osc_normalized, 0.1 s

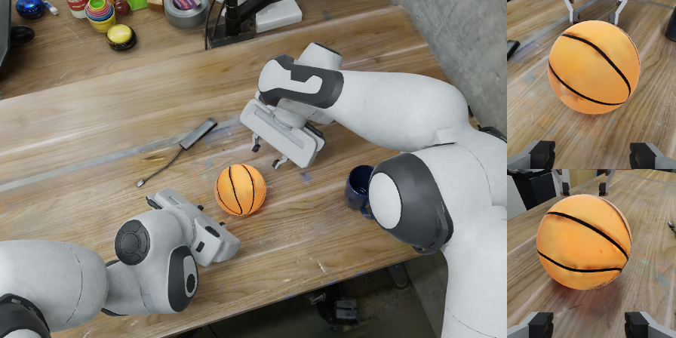R 609 -176 79, -32 57 -76, 86 51 2, 53. L 494 -5 93, 32 -47 -82, -83 -56 0, 54. Camera 148 8 1014, 42 -14 -90, -31 -95 0

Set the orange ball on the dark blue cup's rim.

[0.000, 0.000, 0.000, 0.004, -0.003, -0.004, -0.41, -0.003, 0.002, 0.003, 0.000, 0.000, 0.000, -0.43]
